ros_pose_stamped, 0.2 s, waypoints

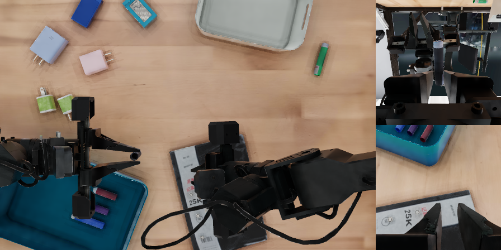R -118 -27 90, -6 64 -77, 100 4 -5, 16. L -74 78 170, -1 -100 -3, 100 -1 0, 14. Camera 4 -3 858, -4 -1 -100, -1 -100 1
right_pose: {position: {x: -0.1184, y: -0.0265, z: 0.0900}, orientation: {x: -0.658, y: -0.672, z: -0.217, w: 0.261}}
right_gripper: {position: 0.0160}
left_pose: {position: {x: -0.0738, y: 0.0777, z: 0.1704}, orientation: {x: 0.510, y: 0.503, z: -0.496, w: 0.491}}
left_gripper: {position: 0.0144}

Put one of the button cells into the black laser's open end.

right_pose: {position: {x: -0.1262, y: -0.0397, z: 0.0770}, orientation: {x: -0.679, y: -0.686, z: -0.167, w: 0.199}}
right_gripper: {position: 0.0163}
left_pose: {position: {x: -0.0738, y: 0.0777, z: 0.1705}, orientation: {x: 0.510, y: 0.503, z: -0.497, w: 0.490}}
left_gripper: {position: 0.0000}
